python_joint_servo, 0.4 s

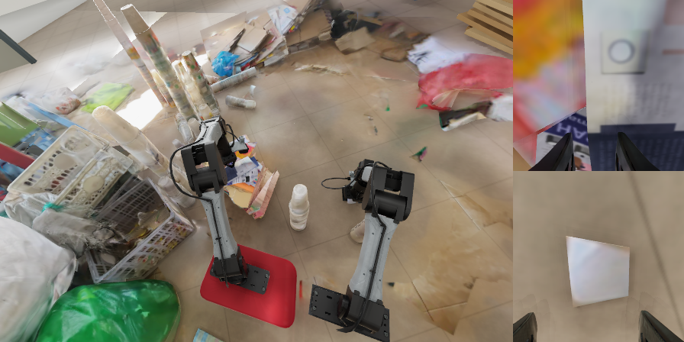R joints -5 163 106 -36 0 -13, 442 -205 35, -5 1 -100, 14 -99 -2, 64. L joints 25 143 117 -66 -1 71, 423 373 226, -4 0 -100, -72 -69 3, 29. Camera 35 -1 964, 43 28 -86, 29 -94 -16
right.servo_j([-0.086, 2.839, 1.844, -0.628, -0.004, -0.220])
right.gripper.move(0.064)
left.servo_j([0.440, 2.495, 2.038, -1.148, -0.012, 1.246])
left.gripper.move(0.029)

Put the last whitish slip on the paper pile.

right.servo_j([-0.091, 2.932, 1.946, -0.607, -0.011, -0.228])
left.servo_j([0.443, 2.451, 2.092, -1.224, -0.006, 1.235])
left.gripper.move(0.040)
